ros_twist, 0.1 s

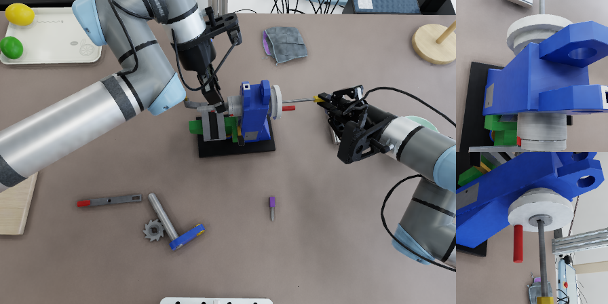R 559 -251 174, 72 50 -48, 52 5 85, 16. L 544 -7 176, -41 -34 -85, -88 -9 46, 22. Camera 211 -16 774, 34 -2 -94, 0 -100 1

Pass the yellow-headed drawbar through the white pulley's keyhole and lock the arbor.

right_twist: {linear: {x: -0.006, y: 0.056, z: -0.001}, angular: {x: 0.00, y: 0.00, z: 0.00}}
right_gripper: {position: 0.000}
left_twist: {linear: {x: 0.000, y: 0.000, z: 0.000}, angular: {x: 0.00, y: 0.00, z: 0.00}}
left_gripper: {position: 0.000}
